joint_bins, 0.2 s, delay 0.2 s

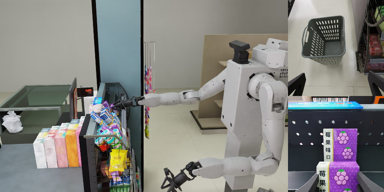R joints -35 -36 25 63 -43 -11 -4, 872 -444 79, 98 -3 -20, -3 -100 1, 46. L joints -5 8 -1 -96 0 39 1, 600 280 -161, 78 6 -62, -3 -99 -14, 89. Torso joints -63. Base. Camera 856 1426 846, -11 -93 -34, -99 12 0

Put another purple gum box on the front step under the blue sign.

128 128 128 128 128 128 128 197 128 128 128 128 128 128 128 253 128 128 128 128
